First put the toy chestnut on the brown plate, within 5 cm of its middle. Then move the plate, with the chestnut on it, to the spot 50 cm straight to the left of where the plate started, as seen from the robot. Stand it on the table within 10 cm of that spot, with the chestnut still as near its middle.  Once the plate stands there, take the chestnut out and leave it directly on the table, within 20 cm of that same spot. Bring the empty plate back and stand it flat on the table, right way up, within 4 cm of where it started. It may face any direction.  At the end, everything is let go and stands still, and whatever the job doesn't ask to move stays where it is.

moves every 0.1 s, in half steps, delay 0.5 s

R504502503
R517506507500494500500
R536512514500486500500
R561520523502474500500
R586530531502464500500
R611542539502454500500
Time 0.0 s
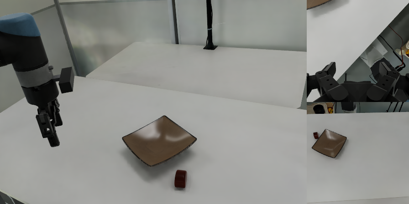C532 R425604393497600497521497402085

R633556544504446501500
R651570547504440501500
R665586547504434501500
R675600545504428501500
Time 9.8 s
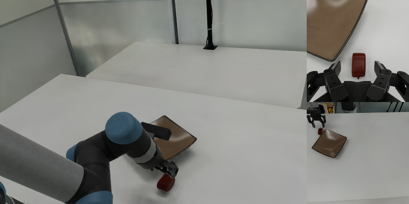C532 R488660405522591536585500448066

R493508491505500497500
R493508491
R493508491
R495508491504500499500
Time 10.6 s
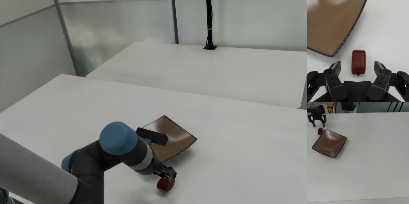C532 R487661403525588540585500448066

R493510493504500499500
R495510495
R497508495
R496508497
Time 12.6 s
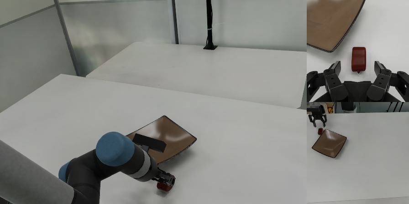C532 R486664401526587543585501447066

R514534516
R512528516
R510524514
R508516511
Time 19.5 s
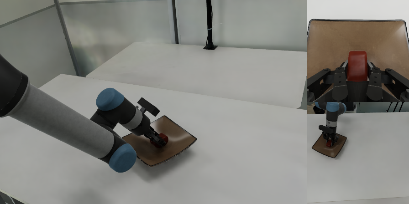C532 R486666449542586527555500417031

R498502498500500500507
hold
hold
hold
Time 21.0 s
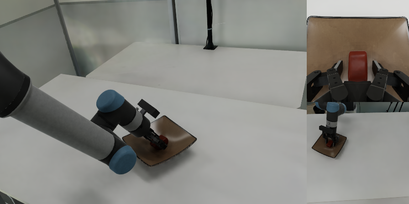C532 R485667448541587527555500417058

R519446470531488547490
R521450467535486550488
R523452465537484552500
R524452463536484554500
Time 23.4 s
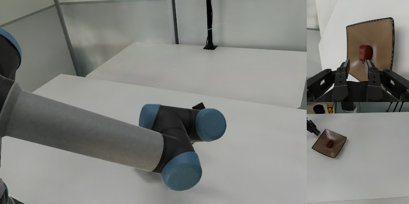C532 R495643432463560570537579451032

R545616430516492529500
R548626422520492531500
R536600437516494525500
R523566457512496516500
R512536475507498509500
R506518489503498505500
R503508494
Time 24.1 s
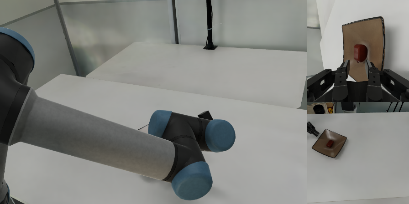C532 R499652427457555571532583455032

R500504498
hold
hold
hold
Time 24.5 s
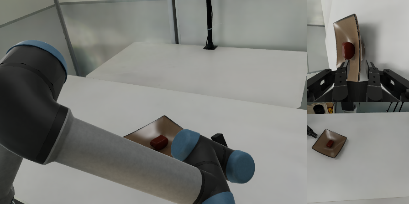C532 R502660421452548573527588460032

hold
hold
R495506509
R489510519
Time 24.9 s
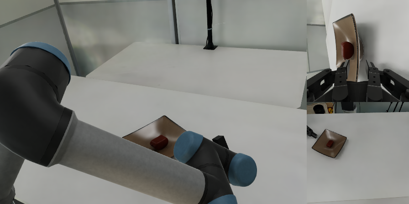C532 R502660421451548573526588460032

R487512520
R482516526
R479520531
R482518528
R479520531
R479520531
R480518527
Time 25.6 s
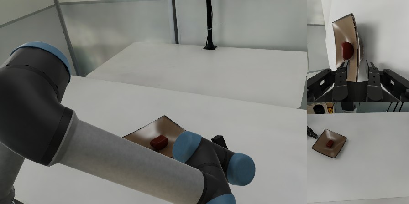C532 R501662423452548573527588460032

R479520529
R477520531
R479518529
R482516526
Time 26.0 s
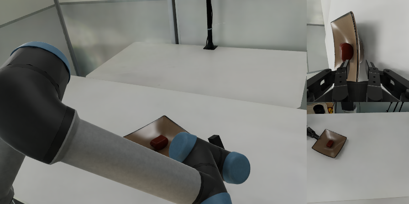C532 R499664426452548573527588460032

R485514522
R487510516
R490508513
R493506509502500502468
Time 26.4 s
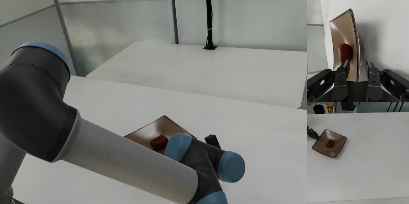C532 R497666429452548573527588460032

R493504505502500502468
R495504503502500502468
R495502503
R495502503500500500482
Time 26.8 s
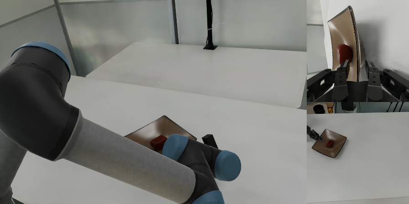C532 R496667432452548573527588460032

R498500502500500500491
R498500502500500500491
R500500500500500500491
hold
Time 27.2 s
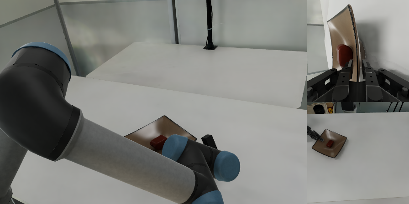C532 R495668432451547573526588460009

hold
hold
hold
R500492500
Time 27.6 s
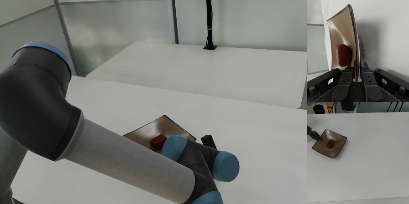C532 R495668432451547573526588460009

R500484500
R500468500
R502452500
R502442500
R504436501
R504448501
R504462501
R504474501
R504482501
R504488501
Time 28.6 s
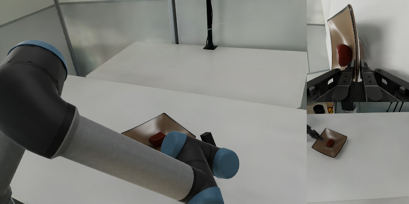C532 R494663432451547573525588460009

R502494500
hold
hold
hold
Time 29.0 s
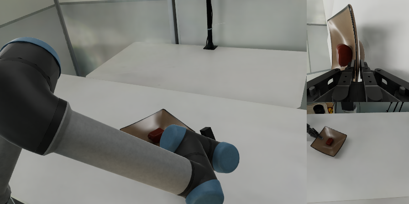C532 R494659432451547573526588460009

R500504500
R500504500
R494504513500498500491
R478506553500488500491
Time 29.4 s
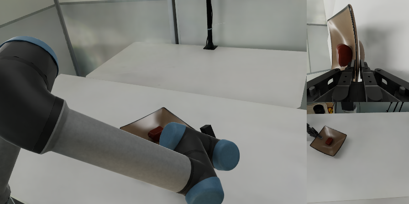C532 R495658432451547573526588460009

R449506612500476500491
R408508680500460500491
R356510743500446502491
R374510707500454502491
R326512739500446502491
R364510676500460502491
R311512708500450500491
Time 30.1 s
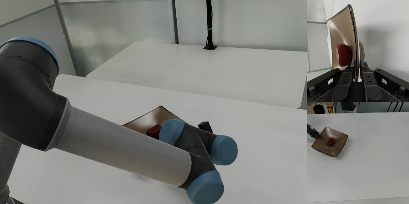C532 R490658444445548569530588463009

R351510658500462500491
R291514691500450500491
R333512643500462502491
R277514667498452502491
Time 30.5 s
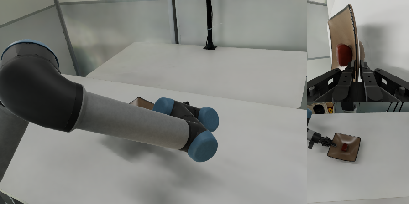C532 R472659471432548556537588470009

R324512623498464502491
R277514636498456502491
R253516633500454502491
R298514603500464500491
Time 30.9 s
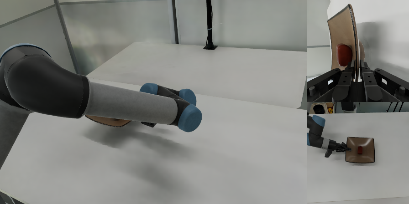C532 R454660490424548544542588477009

R302514592500466500491
R344512566500474500491
R390510544500482500491
R429508526498488502491
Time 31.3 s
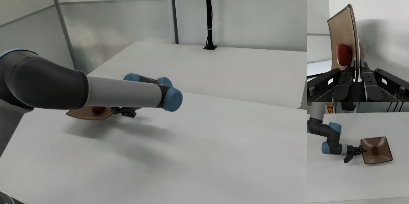C532 R426661508417548528545588485009

R461506514498494502491
R481506507
R491504503
R496504501
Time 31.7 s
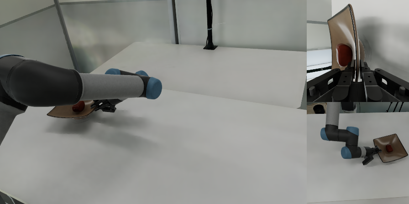C532 R406662517414548518547588491009

R498504500
hold
hold
hold
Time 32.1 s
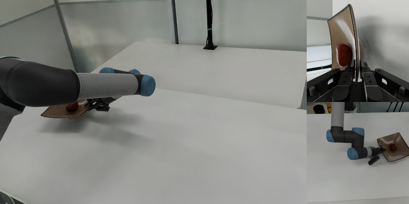C532 R402662519414548516547588491009

hold
hold
hold
R502512500
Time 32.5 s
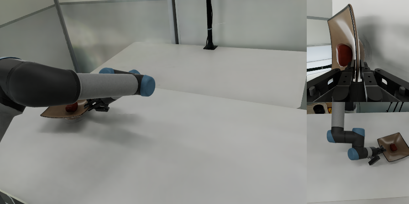C532 R402663519413548516547588491009

R502524500
R500528500
R500528500
R500524498
R500518498
R500514498
R500510498500500500523
R500506498500500500523
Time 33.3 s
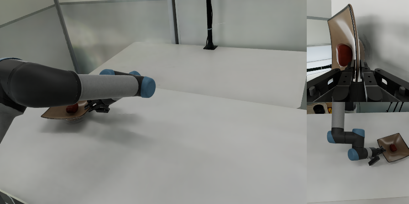C532 R402665519414548516547588491009

R500504498500500500523
R500502500500500500523
R500502500500500500514
hold
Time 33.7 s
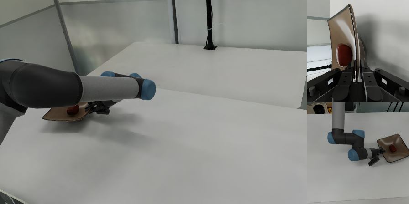C532 R402667519414548516547588491009

hold
hold
hold
hold
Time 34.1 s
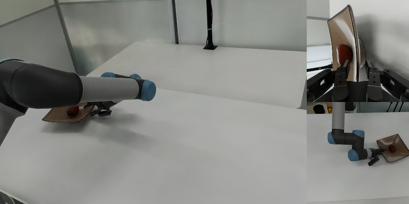C532 R402667519414548516547588491032

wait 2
R515488496
R529478494
R554456490
R573438487
R560438491498500484534
R543444494495498467534
R520454499493498450534
R504462503491498440534
R493470503491500436520
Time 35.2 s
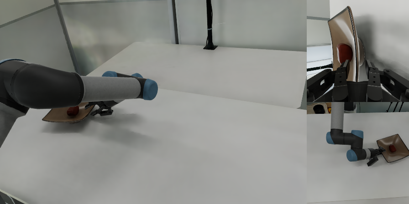C532 R406665518413547516546588490032

R487474506490500434505
R485476506490500434500
R483476506490500432500
R481476505490500432500
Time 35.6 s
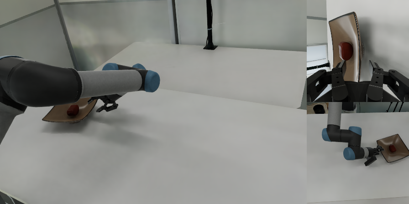C532 R411660517421559514558581489061

R481476507490500432500
R481474507490500432500
R481474507490498432500
R485478506494498448500
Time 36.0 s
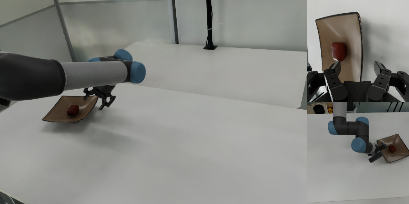C532 R409658517442581509580558485066

R489480504497500465500
R493484503499500480500
R496486501501500490500
R496488501
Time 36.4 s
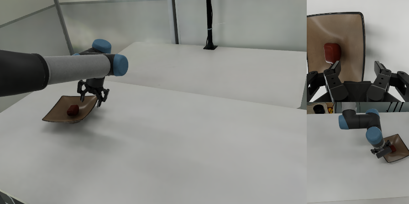C532 R407657518467594505593533484066

R496490501
R498490502
R498492502
R500496500
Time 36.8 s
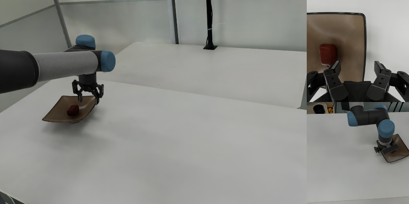C532 R407656518478597503596522484066

hold
hold
hold
hold
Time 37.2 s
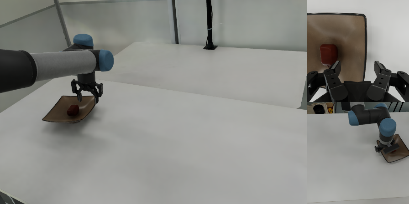C532 R406654518479598504596521484066

R473508506497500493500
R414520519491502476500
R354528531490504460500
R337528534491504454500
R369524527495504463500
R412516519498502475500
R452510511500500486500
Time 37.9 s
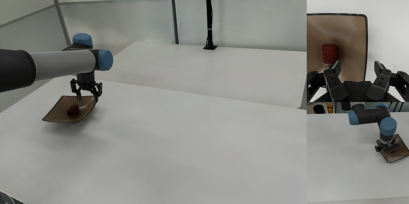C532 R404654518480598504597520484066

R477508507499500494500
R489506504
R493506503
R498506502
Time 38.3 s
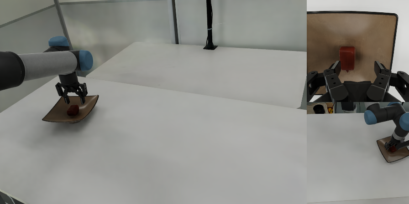C532 R387657522497600500598503482066

R500504500
hold
hold
hold
